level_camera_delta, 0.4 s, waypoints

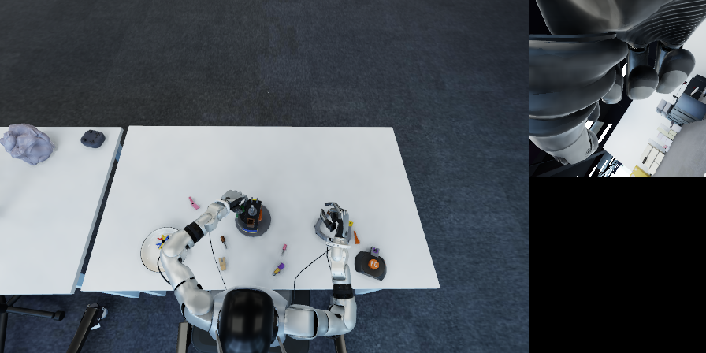R 219 848 340, -80 -19 57, 57 -54 62, 16, tips -41 79 127, -39 108 127, -32 75 77, -47 78 73, -57 81 60. L -66 993 394, 46 86 -21, 38 2 92, 13, tips 15 82 129, 12 109 128, 14 81 76, 29 84 75, 42 84 66. Camera 1121, 2 88 48, 100 -2 0

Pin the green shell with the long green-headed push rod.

R500500500500500500504t500500500i500499500 L500500499500500501509t500498501i500503501l500500500
